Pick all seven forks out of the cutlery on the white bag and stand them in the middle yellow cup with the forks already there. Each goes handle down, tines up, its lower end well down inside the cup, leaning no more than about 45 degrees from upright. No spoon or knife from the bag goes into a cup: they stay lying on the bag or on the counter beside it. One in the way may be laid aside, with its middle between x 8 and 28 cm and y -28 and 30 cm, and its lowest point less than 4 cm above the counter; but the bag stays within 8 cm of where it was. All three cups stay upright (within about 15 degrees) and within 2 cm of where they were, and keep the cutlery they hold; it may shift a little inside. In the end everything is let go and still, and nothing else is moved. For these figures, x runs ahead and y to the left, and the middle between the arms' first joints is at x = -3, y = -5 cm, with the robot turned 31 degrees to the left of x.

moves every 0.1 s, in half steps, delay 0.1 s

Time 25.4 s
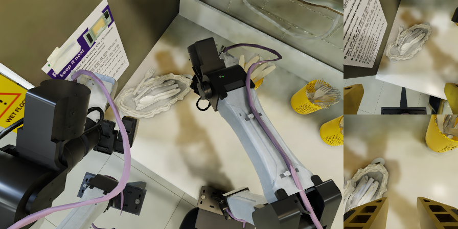C574 R527653319512591540585511449033 L467614286514581557596503473095

R445512505484498509500
R446514501483498511500
R442512502483498511500
R426514514480496513500
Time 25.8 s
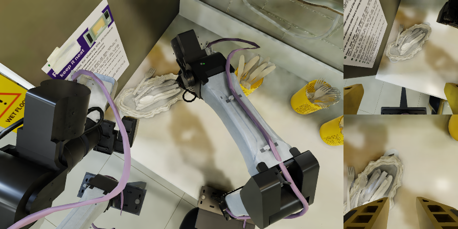C574 R517657323506594534585513450032 L467614286514581557596503473095

R442512505483498508500
R446516501481498509495
R443518501480498511495
R429522508478496512500
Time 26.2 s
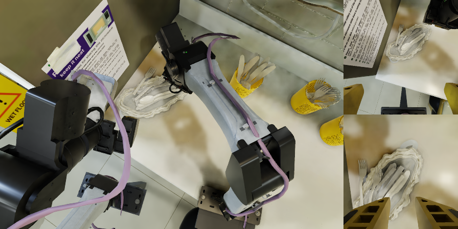C574 R506660328499596529585516450028 L467614286514581557596503473095

R445518502481496509500
R446524495480496508500
R446526495478496509500
R435532506477496510500
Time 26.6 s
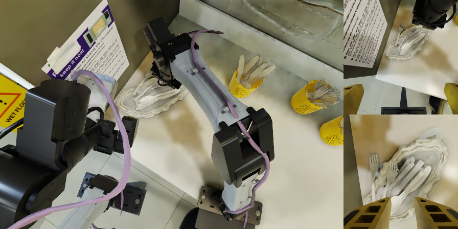C574 R496665332492597523585518451027 L467614286514581557596503473095

R449528498480496508500
R456528491480496505500
R462522489480496505500
R461520496483496505500
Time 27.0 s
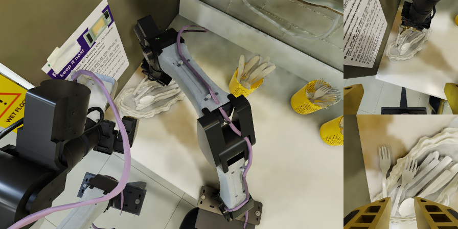C574 R487670335486598516585520451027 L467614286514581557596503473095

R468520492484496504500
R478520485484496501500
R484516485486498499500
R486512488489498500500
